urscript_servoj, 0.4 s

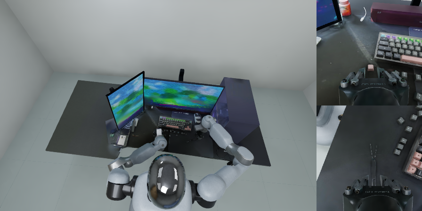R joints -2 43 -53 75 -6 -5 -73, 497 -297 32, -4 11 -99, 95 32 0, 28. L joints 46 -72 23 -93 -71 22 -72, 551 55 30, 70 11 -71, 15 -99 0, 31. Camera -105 38 1426, 55 2 -83, 8 -100 3
servoj([-0.0422, 0.7434, -0.9286, 1.3005, -0.1016, -0.0900, -1.2729]) # right
rq_move(184) # right
servoj([0.7971, -1.2550, 0.3961, -1.6287, -1.2458, 0.3831, -1.2584]) # left
rq_move(177) # left

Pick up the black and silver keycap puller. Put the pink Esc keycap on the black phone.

servoj([-0.0464, 0.7532, -0.9399, 1.2832, -0.1011, -0.0816, -1.2593]) # right
rq_move(186) # right
servoj([0.7728, -1.2476, 0.4244, -1.5974, -1.2600, 0.3552, -1.2422]) # left
rq_move(178) # left
